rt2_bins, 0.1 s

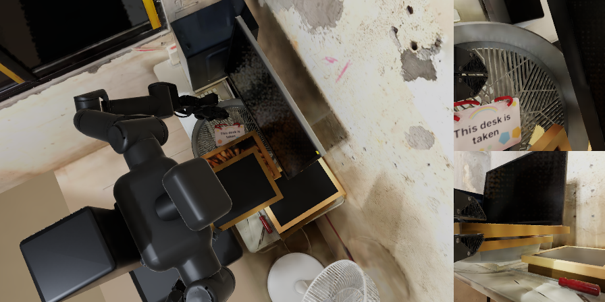R 68 -103 125, 82 57 0, 0 0 -100, 20. L 320 323 52, 64 -30 -70, -42 -91 0, 4. Camera 107 -108 1475, 10 20 -98, 89 -46 0

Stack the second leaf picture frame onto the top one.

0 128 132 128 128 128 128 255 128 128 128 128 128 128 247
